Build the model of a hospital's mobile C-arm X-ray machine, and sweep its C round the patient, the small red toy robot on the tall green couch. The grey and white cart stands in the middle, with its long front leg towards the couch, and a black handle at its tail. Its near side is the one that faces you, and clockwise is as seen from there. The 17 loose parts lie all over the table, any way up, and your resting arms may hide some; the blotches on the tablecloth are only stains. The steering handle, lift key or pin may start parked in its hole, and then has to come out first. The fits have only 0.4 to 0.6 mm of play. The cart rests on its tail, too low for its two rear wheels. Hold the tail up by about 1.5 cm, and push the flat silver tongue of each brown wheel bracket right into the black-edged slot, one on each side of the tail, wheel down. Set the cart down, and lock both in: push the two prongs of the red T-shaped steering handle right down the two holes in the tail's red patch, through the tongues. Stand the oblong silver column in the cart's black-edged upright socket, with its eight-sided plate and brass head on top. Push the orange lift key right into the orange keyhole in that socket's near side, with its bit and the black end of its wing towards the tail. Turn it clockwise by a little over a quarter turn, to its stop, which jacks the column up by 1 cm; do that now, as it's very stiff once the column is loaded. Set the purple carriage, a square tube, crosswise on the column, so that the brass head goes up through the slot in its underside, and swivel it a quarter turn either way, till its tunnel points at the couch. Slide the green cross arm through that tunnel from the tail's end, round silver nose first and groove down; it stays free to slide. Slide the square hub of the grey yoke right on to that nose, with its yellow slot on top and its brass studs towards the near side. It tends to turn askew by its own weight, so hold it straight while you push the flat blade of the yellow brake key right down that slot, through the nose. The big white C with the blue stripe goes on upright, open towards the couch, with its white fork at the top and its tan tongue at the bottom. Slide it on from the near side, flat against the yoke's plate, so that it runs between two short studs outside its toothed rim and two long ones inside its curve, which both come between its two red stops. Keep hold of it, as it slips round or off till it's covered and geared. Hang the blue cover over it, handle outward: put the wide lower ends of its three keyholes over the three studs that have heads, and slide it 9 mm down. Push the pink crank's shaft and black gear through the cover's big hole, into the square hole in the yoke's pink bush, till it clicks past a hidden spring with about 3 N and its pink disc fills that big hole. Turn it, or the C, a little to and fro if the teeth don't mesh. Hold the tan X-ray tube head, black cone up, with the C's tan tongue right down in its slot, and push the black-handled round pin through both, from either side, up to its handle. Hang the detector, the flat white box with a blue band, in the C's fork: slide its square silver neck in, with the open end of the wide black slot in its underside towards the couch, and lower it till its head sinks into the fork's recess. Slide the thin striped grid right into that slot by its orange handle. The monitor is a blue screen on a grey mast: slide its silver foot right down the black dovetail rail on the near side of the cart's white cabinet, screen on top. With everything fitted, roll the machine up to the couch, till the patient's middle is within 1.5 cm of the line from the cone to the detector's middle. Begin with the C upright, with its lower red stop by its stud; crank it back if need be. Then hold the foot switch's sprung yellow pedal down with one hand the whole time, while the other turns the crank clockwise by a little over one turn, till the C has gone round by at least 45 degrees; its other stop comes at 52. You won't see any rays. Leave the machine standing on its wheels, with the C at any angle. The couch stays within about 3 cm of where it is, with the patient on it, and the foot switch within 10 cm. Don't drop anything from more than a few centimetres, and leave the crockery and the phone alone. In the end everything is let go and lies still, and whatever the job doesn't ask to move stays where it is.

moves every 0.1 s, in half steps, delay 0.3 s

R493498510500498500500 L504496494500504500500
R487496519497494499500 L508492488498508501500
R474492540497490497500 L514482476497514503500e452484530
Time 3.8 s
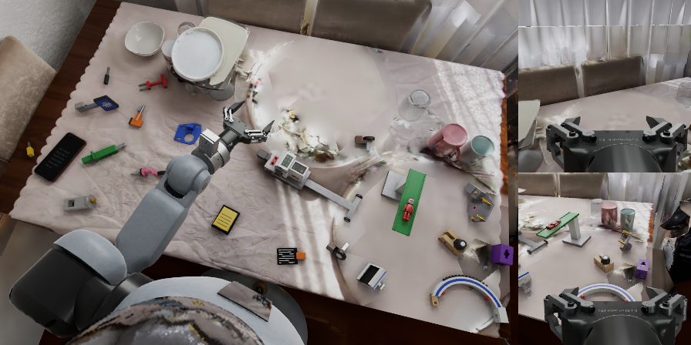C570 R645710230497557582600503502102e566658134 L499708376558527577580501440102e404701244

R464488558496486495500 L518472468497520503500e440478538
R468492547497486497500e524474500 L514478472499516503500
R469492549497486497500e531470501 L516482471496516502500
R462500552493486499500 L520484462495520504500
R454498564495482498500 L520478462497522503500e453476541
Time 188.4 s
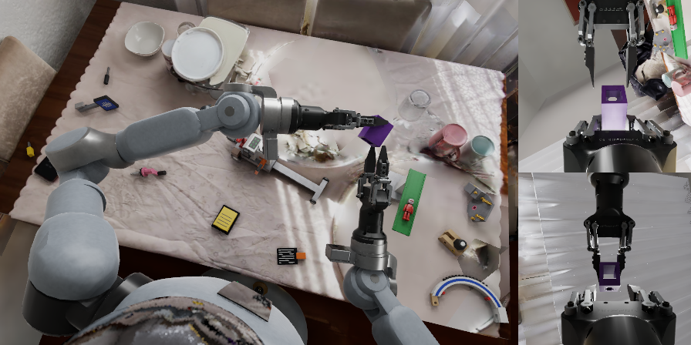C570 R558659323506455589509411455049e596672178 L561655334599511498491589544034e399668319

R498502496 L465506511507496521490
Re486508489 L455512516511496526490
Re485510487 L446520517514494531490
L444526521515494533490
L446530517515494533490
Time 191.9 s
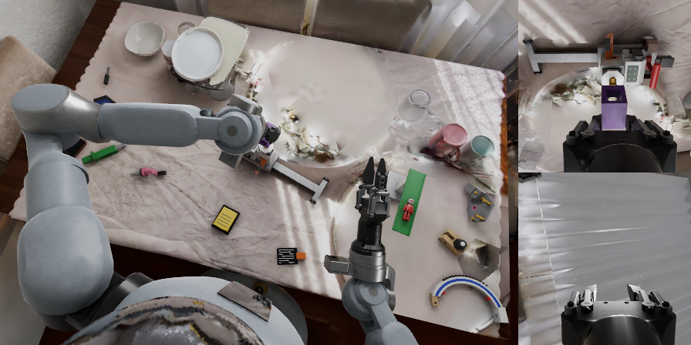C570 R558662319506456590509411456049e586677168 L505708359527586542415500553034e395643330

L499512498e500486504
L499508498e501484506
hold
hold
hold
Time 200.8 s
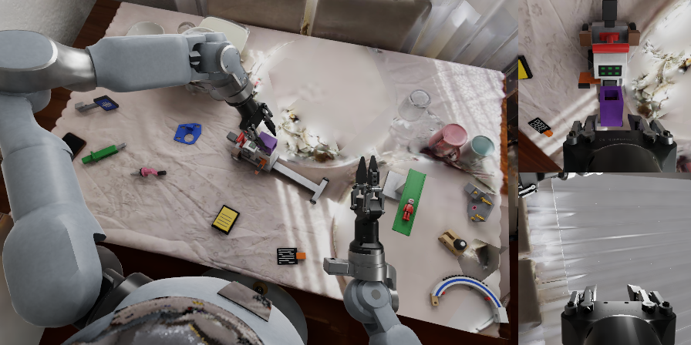C570 R551666322498469595511405470049e589674168 L504715353544586474553499585049e395615334

R449536523472480497500 L501478522489490470500
R449540523474480496500 L501486522487490466500
R469522514485488496500 L498496516491494480500
R471524513486488498500 L498496516492492482500
R457544517477484497500 L507484516490490472500
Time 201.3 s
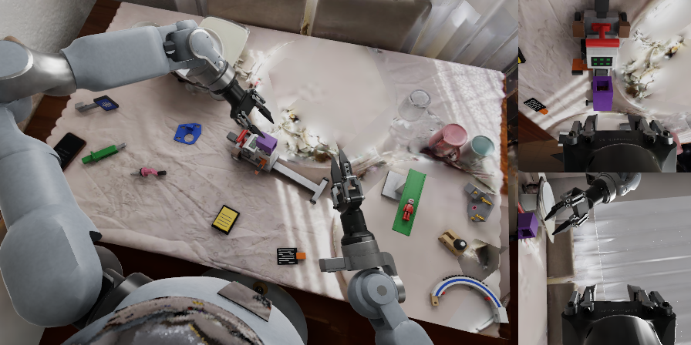C570 R537677327479496598512401498049e593673173 L504706358564571471547494588049e388617330

R468532516484488498500 L496496515491490480500
R473528514487490499500 L497496517491490480500
R469544514481488497500 L504484520487488471500
R475534513486490498500 L494492525484482470500
R485520511491494500500e492516517 L491492524484480470500
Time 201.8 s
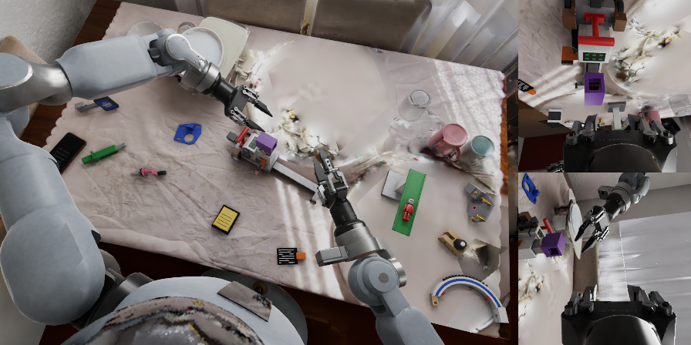C570 R530685330470509595509401513049e594674178 L504704361577557471540493591049e385622328

R494510505e492512506 L492490521484480470500
L492492521485480472500e487540486
L489492520484478474500e483540481
L488490516481476473500
L486492513480476476500
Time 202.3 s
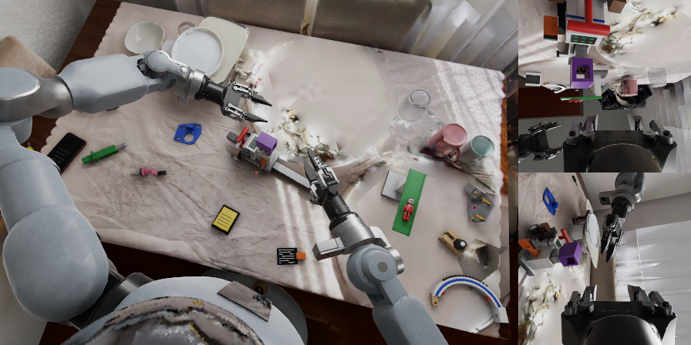C570 R525690332464518592507403522049e593677183 L504700368595526480521497598049e382629325

L484496509479476478500
L485492507479476478500
L486494502479476478500e478526475
L482496499478476479500e474526470
L482494499476474480500
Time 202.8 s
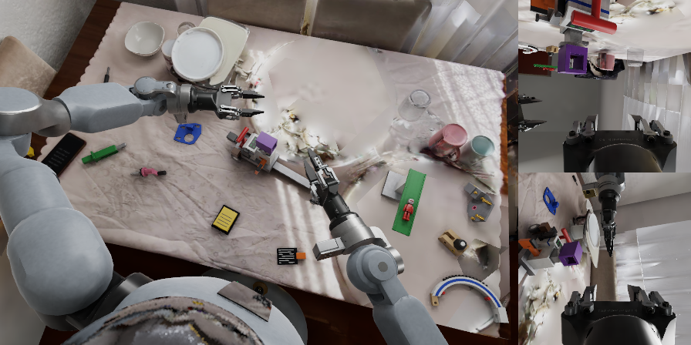C570 R525691332464519592507403523049e593677183 L500697373600503501499511599049e378636321

L481496497475474483500
L482496493473476484500
L481498491473476484500
L481498491473476484500
L478498490474476485500
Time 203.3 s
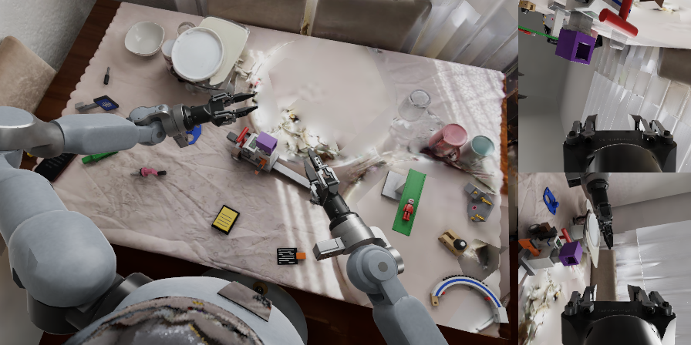C570 R525691332464519592507403523049e593677183 L494697375596489526479534592049e373640314

L476498491472476486500
L476498491469476485500
L477500488470478487500
L475502487470478487500
L473500488470476487500e474512450
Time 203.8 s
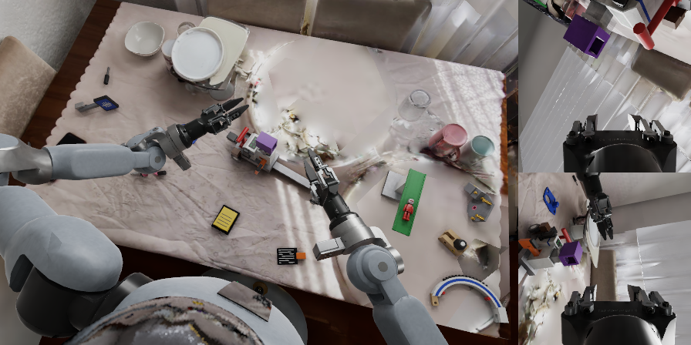C570 R525691332464519592507403523049e593677183 L487698374585488551464558573049e365644303

L472502486470478487500
L474502485468480488500
L473504488469478490500
L472502486469478490500e479502453
L469506485468480488500
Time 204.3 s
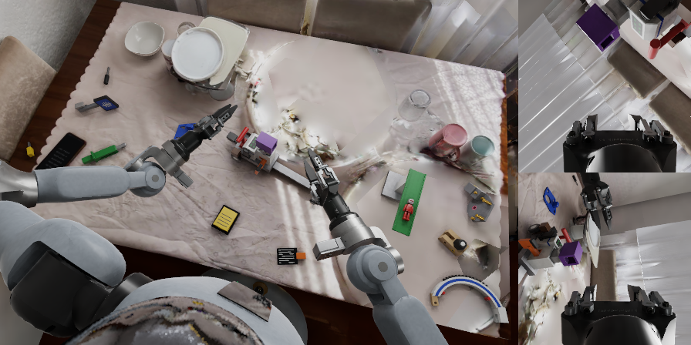C570 R525691332464519592507403523049e593677183 L479700373573496569458577549049e360646294

L467504486468480488500
L467506486467480490500e482488464
L467506486467480490500
L466506487469482490500
L464506488470482492500e485482465
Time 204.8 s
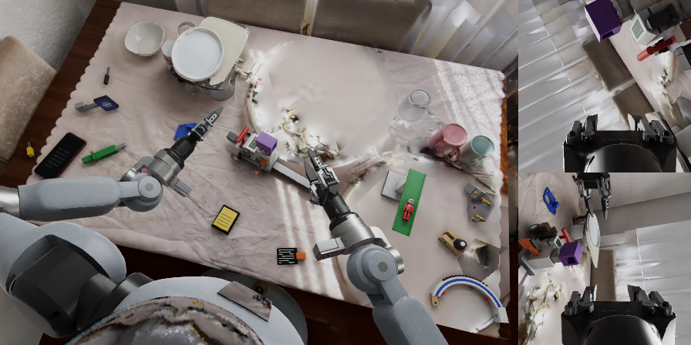C570 R525691332464519592507403523049e593677183 L468704371555515582458590512049e355643284

L459508487468480492500e483492448
L458508488467480490500
L458506488469482490500
L456508489469482490500e489512426
L451510489467482490500e493524416
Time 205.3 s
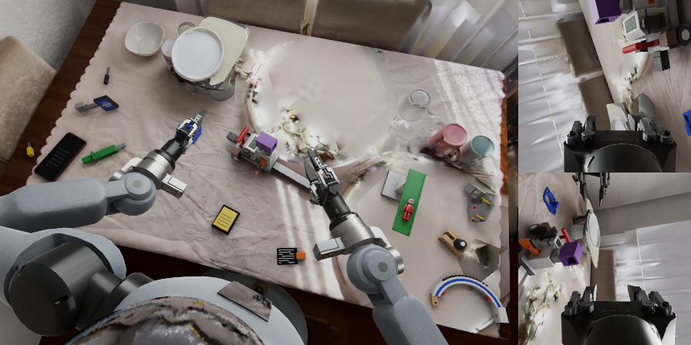C570 R525691332464519592507403523049e593677183 L457708370542534584465592480049e351640275

L446510491469480490500
L443508495469480490500
L439512492467482490500
L437510495472482491500e505520447
L432514495472480491500e507524453
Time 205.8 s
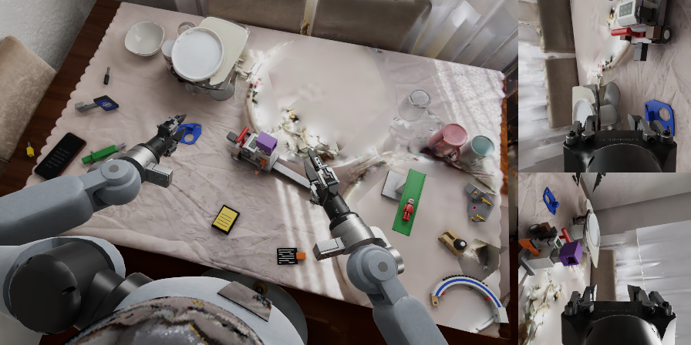C570 R525691332464519592507403523049e593677183 L443713367531556576479583448049e349641260

L458508499482486493500
L458502504486490493489
L443514495476486491489
L443512499482486495492
L445510500484488494493e505512482
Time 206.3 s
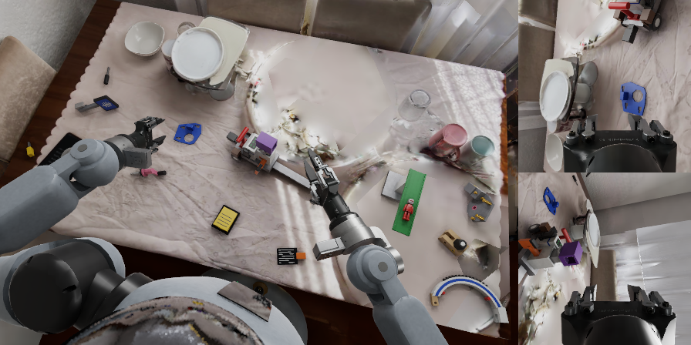C570 R525691332464519592507403523049e593677183 L428717364526572564495567426046e350644250

L439516492478486490494e505512482
L437512502483486490500
L436512500483488492500
L431516493481486491500
L424518497481484491500
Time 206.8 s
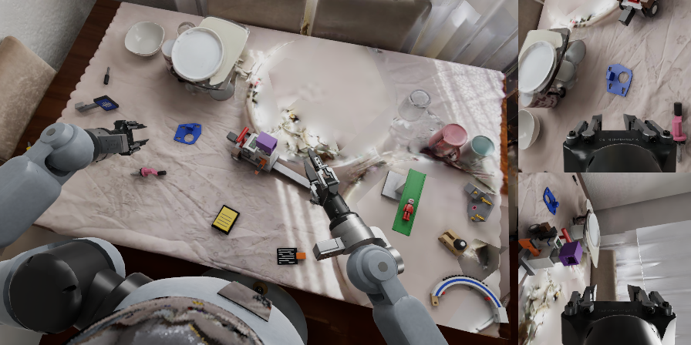C570 R525691332464519592507403523049e593677183 L413721363525582552509552415033e351646246

L425520494483486490500
L425520494484488489500
L426520491484488489500
L447514495489490494500
L447514495490490493500
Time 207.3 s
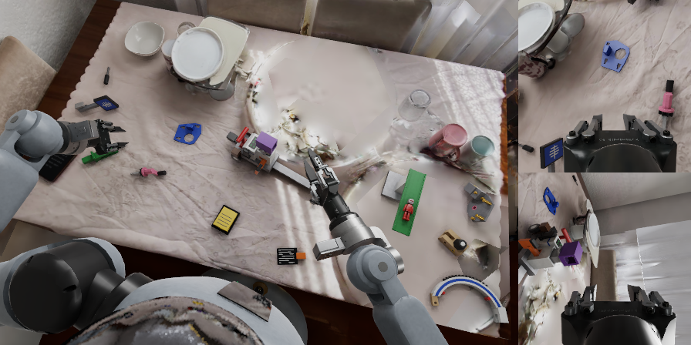C570 R525691332464519592507403523049e593677183 L396726361527587541523535409033e351646245

L443516490487490490500
L426520491484488489500
L450514496490492493500
L450516496492492492500
L447520489489492490500
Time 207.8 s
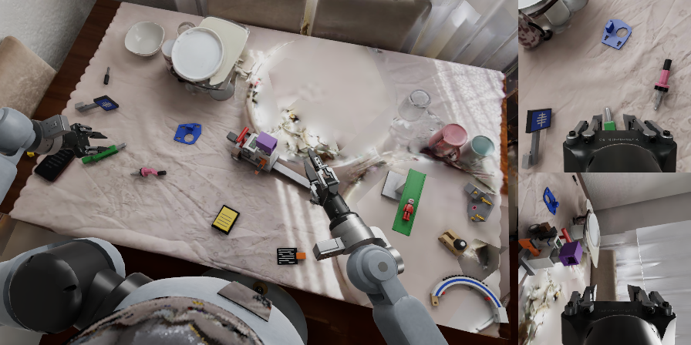C570 R525691332464519592507403523049e593677183 L382730359531589533532523408033e351646245

L431526487487490490500
L452518491490492493500
L462516493491492495500
L469514494490494493500
L469514494493496494500
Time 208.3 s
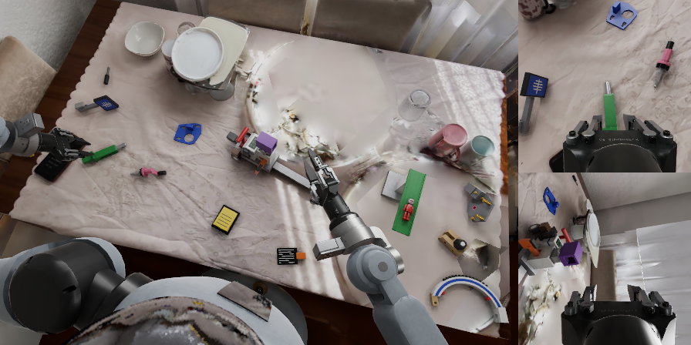C570 R525691332464519592507403523049e593677183 L367735356535590527541511410033e350645249

L472512495496496495500
L480510494496496495500
L485508496e495484513
L493504499e494482511
L490504498496500500500
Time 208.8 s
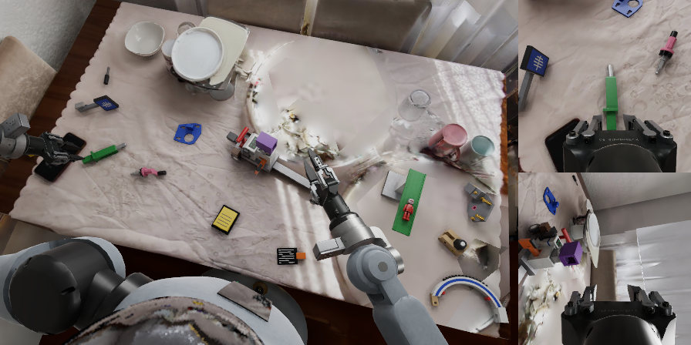C570 R525691332464519592507403523049e593677183 L360738354538590523545503411033e350645253

L490506498
L488506499497498499500
L489506496497498497500
L496502500
hold
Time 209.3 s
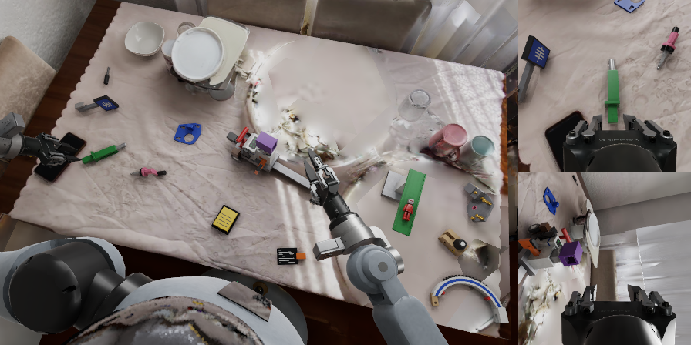C570 R525691332464519592507403523049e593677183 L358740353539590521546501411033e349643255

Le496488502
L504500500e496488502
hold
hold
hold
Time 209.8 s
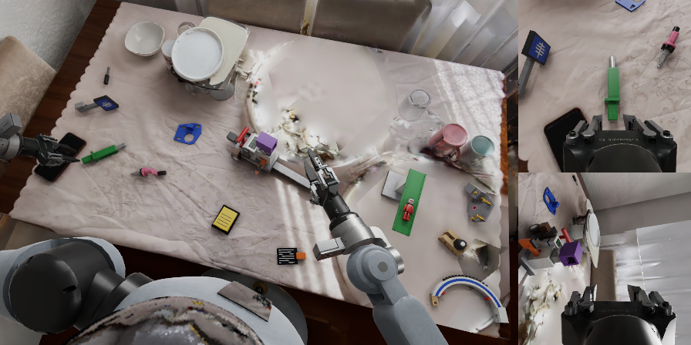C570 R525691332464519592507403523049e593677183 L357740353540590520547499412033e349642256

hold
L503504501
L505510502
L505508502
L504508505
L505510506
L506512504
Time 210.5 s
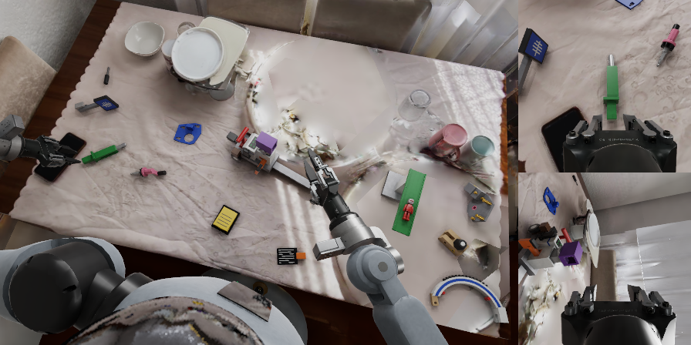C570 R525691332464519592507403523049e593677183 L357742353540590520546499411033e349642257

L506512504
L506514504
L504510505
L504510505
L504510505
